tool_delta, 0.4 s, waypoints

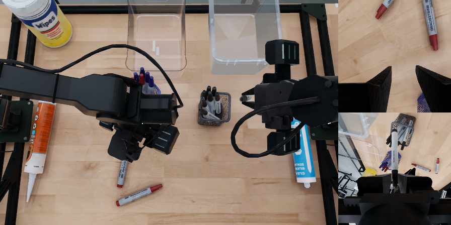R 152 486 137, -57 80 21, 5 28 -96, 12. L -57 670 85, 19 96 -22, -89 26 38, 33. Camera 773, 0 98 22, 100 0 0

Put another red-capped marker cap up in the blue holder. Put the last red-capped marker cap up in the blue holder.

R509472542500488570488 L536561546478529468501
